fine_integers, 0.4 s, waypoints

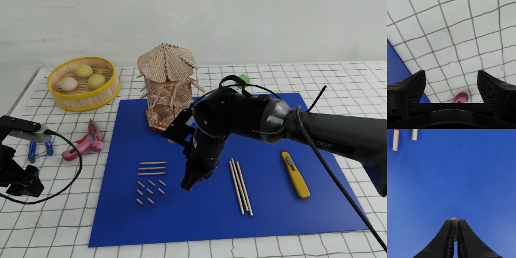R 305 42 67, 9 12 -99, 85 -52 1, 3. L 269 396 107, 11 -5 -99, 31 95 -2, 70. Camera 27 60 535, 66 -2 -75, -3 -100 0
30518,4216,6685,-26783,-15043,-2145,262,26890,39649,10690,4791,29883,-560,6992

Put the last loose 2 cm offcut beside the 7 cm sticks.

28133,10624,5776,-27516,-13296,-2363,0,26883,39645,10682,4808,29899,-533,6964
